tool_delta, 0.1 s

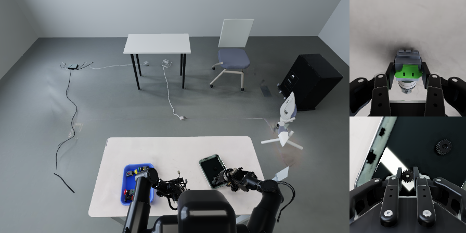R 301 1275 446, -26 93 27, 71 0 71, 21. L 45 1274 339, 12 95 28, -97 17 -15, 45. Camera 1294, 0 78 62, 100 0 0

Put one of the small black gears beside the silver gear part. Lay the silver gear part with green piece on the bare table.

R500500500500500500479 L500500500501500500533
